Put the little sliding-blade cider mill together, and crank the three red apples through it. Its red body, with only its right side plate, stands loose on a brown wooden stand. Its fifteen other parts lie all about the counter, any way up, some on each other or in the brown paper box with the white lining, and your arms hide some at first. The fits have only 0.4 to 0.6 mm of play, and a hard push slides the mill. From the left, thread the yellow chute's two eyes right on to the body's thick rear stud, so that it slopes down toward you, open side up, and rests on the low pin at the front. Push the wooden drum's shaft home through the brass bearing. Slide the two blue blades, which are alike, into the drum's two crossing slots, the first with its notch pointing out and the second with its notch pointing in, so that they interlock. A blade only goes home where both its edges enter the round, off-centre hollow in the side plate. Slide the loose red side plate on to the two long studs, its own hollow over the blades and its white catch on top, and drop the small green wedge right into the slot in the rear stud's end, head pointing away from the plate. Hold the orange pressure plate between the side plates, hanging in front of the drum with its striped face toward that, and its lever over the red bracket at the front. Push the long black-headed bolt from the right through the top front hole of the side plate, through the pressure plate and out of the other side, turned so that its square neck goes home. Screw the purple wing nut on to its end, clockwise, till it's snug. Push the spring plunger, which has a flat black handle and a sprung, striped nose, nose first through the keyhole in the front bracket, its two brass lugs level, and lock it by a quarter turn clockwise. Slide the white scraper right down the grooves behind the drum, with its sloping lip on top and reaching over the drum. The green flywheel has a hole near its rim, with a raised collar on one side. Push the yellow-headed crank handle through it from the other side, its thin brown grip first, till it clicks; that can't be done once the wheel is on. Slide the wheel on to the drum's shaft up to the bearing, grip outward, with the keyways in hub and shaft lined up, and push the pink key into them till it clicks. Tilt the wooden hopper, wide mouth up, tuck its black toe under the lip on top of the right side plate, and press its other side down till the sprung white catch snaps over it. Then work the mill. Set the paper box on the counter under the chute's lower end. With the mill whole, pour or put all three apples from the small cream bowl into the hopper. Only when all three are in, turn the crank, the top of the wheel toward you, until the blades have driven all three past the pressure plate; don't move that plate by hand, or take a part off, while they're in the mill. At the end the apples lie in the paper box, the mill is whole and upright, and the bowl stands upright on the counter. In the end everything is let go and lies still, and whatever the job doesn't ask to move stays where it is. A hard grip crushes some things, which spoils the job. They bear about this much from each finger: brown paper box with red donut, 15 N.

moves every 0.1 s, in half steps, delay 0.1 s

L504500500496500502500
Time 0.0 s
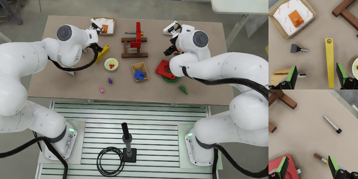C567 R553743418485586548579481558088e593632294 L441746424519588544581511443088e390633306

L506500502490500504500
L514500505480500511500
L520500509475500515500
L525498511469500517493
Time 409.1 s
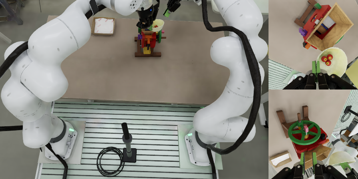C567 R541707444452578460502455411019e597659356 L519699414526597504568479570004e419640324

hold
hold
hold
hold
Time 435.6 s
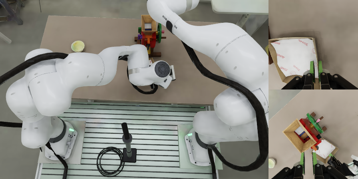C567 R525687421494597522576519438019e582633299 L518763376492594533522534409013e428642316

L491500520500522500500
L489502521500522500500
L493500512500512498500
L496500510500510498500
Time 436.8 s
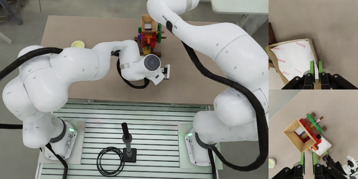C567 R525687421494597522576519438019e582633299 L515763384499594533500533406013e424641319

L504500510
L504500510
L504498510
L504498510
L504498508
L504498508
L504498510
L502500508
L502500508
L502500508
L502498508
L502498506
L502498506
L502498506
L502498506
L502500506
L502498506
L502498506
L502498506
L502494504502500498505
L502488500502500498505
L502468492
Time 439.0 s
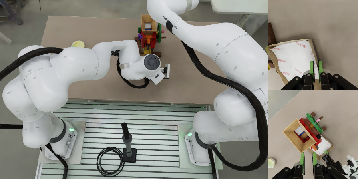C567 R525687421494597522576519438019e582633299 L515762385500594534500534406018e423641318

L499452480
L499450476
L497460480
L498484490
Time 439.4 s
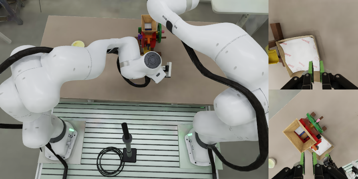C567 R525687421494597522576519438019e582633299 L515753382500594534500534406018e419639317

L498496494
L498502496
L498504496
L500502496
L500502496
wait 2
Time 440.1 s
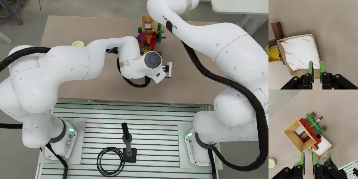C567 R525687421494597522576519438019e582633299 L515752381500594534500534406018e418638317

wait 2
R510502500502498504500
R520506499504496510500
R544514498509488518500
R558520495513482525500
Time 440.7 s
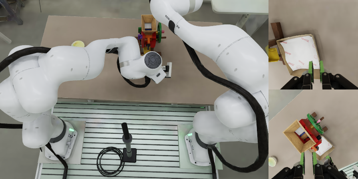C567 R528688421488596524577524441019e582633295 L515752381500594534500534406018e418638317

R564530499515482529505
R560536501515480529505
R548540506513480529509
R547540510513480531506
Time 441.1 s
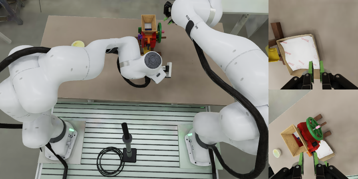C567 R542695422463588530577547457025e586633286 L515752381500594534500534406018e418638317

R541542512513480529505
R535546514515480529500
R529548519515480529500
R527550521513480529500
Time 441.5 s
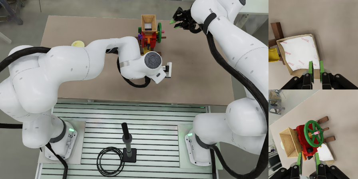C567 R549703425444576531571564471030e591632288 L515752381500594534500534406018e418638317

R523552521513480529500
R517552523513480529500
R515556523513480529500
R511556524513478531500
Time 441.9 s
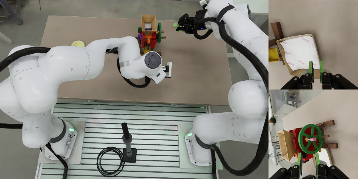C567 R554716429423558528557581489030e594633303 L515752381500594534500534406018e418638317

R507554524515478531500
R507554524515480531500
R503552520515480529500
R499550518513480529500
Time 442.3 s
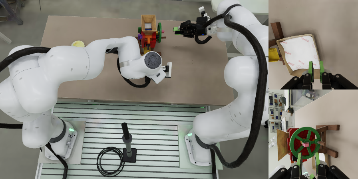C567 R555727433410539521540591504030e596636321 L515752381500594534500534406018e418638317

R497548514513480529500
R495542512513482527500
R494526508509488518500
R492518504507490514500
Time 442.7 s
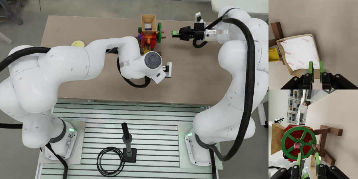C567 R555737436402519511520597517030e599645340 L515752381500594534500534406018e418638317

R490512500507490514500
R494520500507490516500
R498520502505492512500
R498508502504494508500
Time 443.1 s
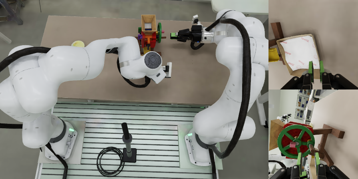C567 R553741436401508505509597522030e601652348 L515752381500594534500534406018e418638317

R494504500504494508500
R494510496504492510500
R496516496504492510500
R498510500502494508500
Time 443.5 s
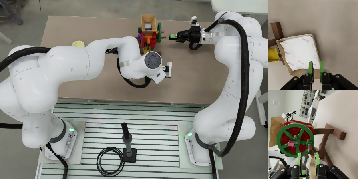C567 R552743436400501501501597526030e602656353 L515752381500594534500534406018e418638317

Re492510510
Re492502502
hold
hold
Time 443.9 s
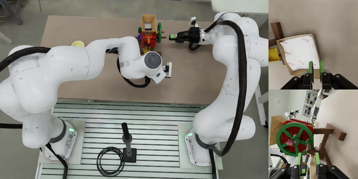C567 R552744436400500499499597526030e602659355 L515752381500594534500534406018e418638317

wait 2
R492500498
R484500497
R472500497
R464500500
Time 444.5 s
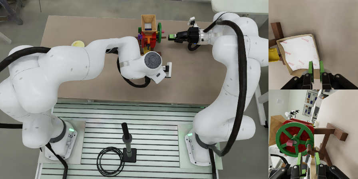C567 R550744436400499499499597526030e601658355 L515752381500594534500534406018e418638317

R464500500
R466500500
R476500501
R480500501
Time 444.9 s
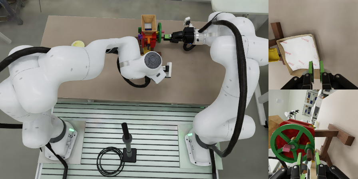C567 R543743435400499499499597526030e599658355 L515752381500594534500534406018e418638317

R490500500
hold
R500500500500500498470
R502500500500500500470
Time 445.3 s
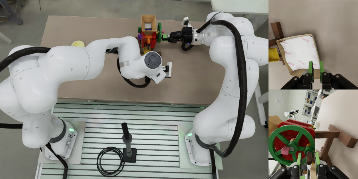C567 R541743435400500499499597526028e598657355 L515752381500594534500534406018e418638317

R500500500500500500474
R500502498500500500484
R500502500500500500489
R500502500500500500489
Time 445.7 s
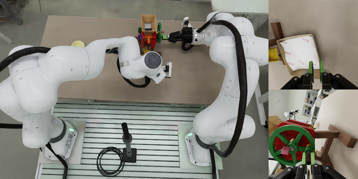C567 R541743435400500499500597526012e598657355 L515752381500594534500534406018e418638317

R500500500500500500489
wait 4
R500500506
R501500512
R499496522
R499494526
R500484534
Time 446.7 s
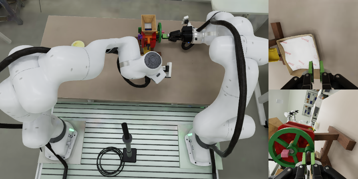C567 R541743438400500499500597526012e598658355 L515752381500594534500534406018e418638317

R500476538
R500466534
R499462528
R499456518
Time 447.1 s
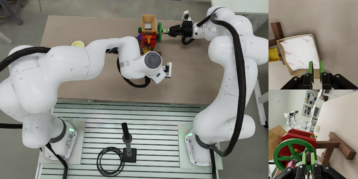C567 R541738445400500499500597526012e598659356 L515752381500594534500534406018e418638317

R498452510
R500452498
R500454490
R501458478
